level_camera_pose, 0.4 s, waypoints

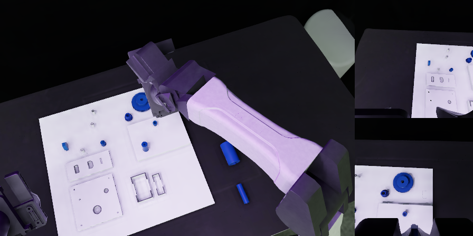R -37 635 321, -21 84 50, 93 1 38, 9. L -294 545 72, -30 68 67, 91 0 40, 74. Camera 761, -1 91 42, 100 1 0
R491659330479584550593501538009 L426636268470568567591500540074

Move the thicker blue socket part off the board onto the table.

R487658298475585547589502545000
